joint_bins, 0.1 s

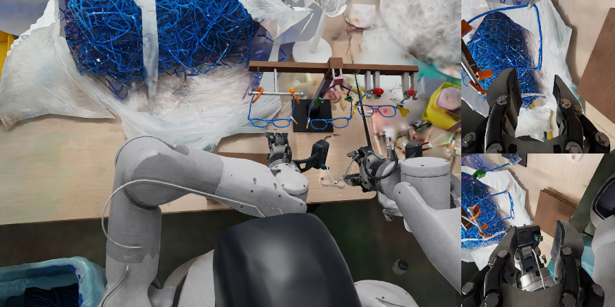R joints -71 68 90 -131 164 42 -1, 332 -230 286, 46 22 -86, -86 -16 -49, 44. L joints -34 -94 24 -107 16 26 -73, 426 -58 201, 79 3 -61, -61 2 -79, 41. Camera 45 54 1144, 34 0 -94, 2 -100 0

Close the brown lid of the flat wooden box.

done
